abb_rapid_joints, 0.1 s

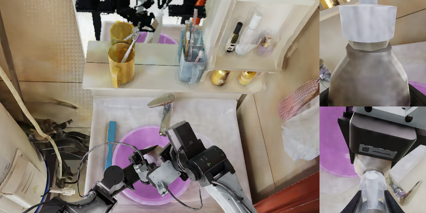R joints 32 83 93 -73 0 -105, 279 -78 260, 38 23 -90, 60 68 43, 23. L joints -37 97 30 65 20 25, 316 -56 172, 56 -83 -2, -76 -50 -41, 65. Camera -8 28 1058, 50 -9 -86, -3 -100 9
T_ROB_R: MoveAbsJ [31.9,83.3,93.0,-73.4,0.4,-104.8], vmax, fine, tool0;
T_ROB_R: g_MoveTo 22.7;
T_ROB_L: MoveAbsJ [-36.6,96.7,30.3,65.3,19.5,24.5], vmax, fine, tool0;
T_ROB_L: g_MoveTo 64.8;

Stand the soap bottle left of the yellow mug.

T_ROB_R: MoveAbsJ [32.0,84.4,92.3,-73.2,0.9,-104.4], vmax, fine, tool0;
T_ROB_R: g_MoveTo 8.7;
T_ROB_L: MoveAbsJ [-36.6,97.3,30.4,65.7,20.5,24.9], vmax, fine, tool0;
T_ROB_L: g_MoveTo 42.0;
